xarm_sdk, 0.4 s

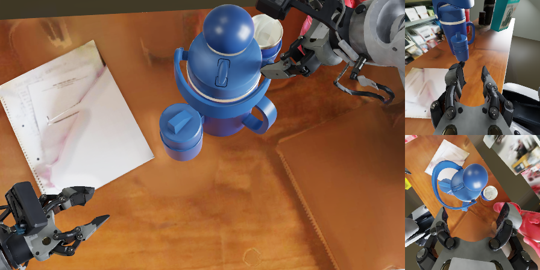R 555 -131 329, 39 54 -74, 83 -56 2, 115. L 360 166 182, 43 -88 -18, -90 -44 0, 36. Camera 203 9 977, 32 -2 -95, -7 -100 0
right.set_servo_cartesian([555.0, -131.5, 328.7, 178.1, -42.0, 57.0])
right.set_gripper_position(807)
left.set_servo_cartesian([360.3, 166.0, 182.4, 178.9, -79.8, -62.9])
left.set_gripper_position(251)

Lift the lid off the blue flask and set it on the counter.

right.set_servo_cartesian([599.5, -84.4, 341.5, 179.3, -39.4, 67.1])
left.set_servo_cartesian([356.4, 109.8, 161.1, 182.5, -81.0, -69.4])
left.set_gripper_position(247)
